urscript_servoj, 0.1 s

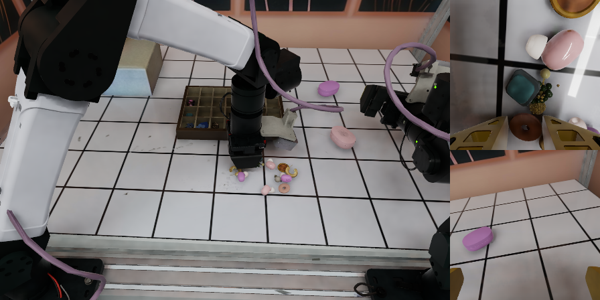R joints -5 90 12 65 2 7, 362 -337 101, 97 -11 -22, -13 -98 -11, 93. L joints -52 126 94 -58 0 31, 258 -19 15, 0 0 -100, -99 -13 0, 21. Camera -151 4 468, 69 3 -72, 3 -100 -1
servoj([-0.0822, 1.5625, 0.2079, 1.1339, 0.0362, 0.1273]) # right
rq_move(0) # right
servoj([-0.9108, 2.1941, 1.6442, -1.0167, 0.0007, 0.5396]) # left
rq_move(198) # left

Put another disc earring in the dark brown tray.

servoj([-0.9104, 2.1490, 1.7913, -1.2034, -0.0100, 0.5309]) # left
rq_move(202) # left
